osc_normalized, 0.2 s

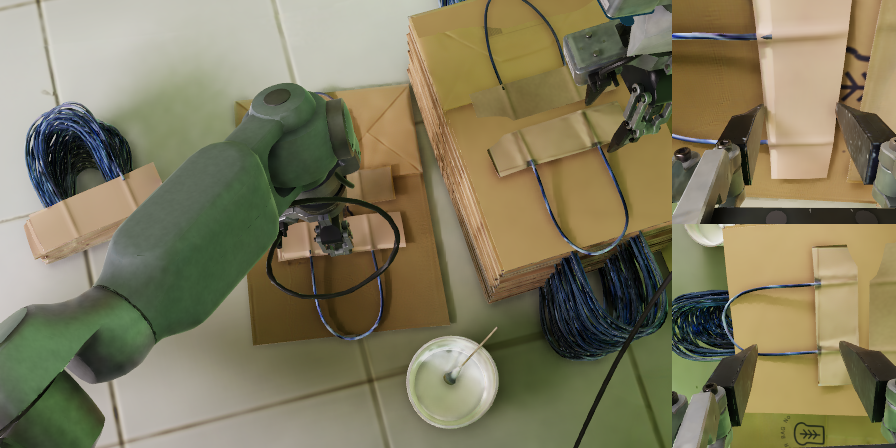R 469 -277 286, -19 13 -97, 96 24 -15, 56. L 437 -22 21, -7 -18 -98, 99 8 -8, 47. Camera 121 1 1194, 27 -1 -96, -4 -100 0

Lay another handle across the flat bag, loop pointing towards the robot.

[0.000, 0.000, 0.000, 0.000, 0.000, 0.000, -0.12, 0.002, 0.000, -0.001, 0.000, 0.000, 0.000, 0.17]
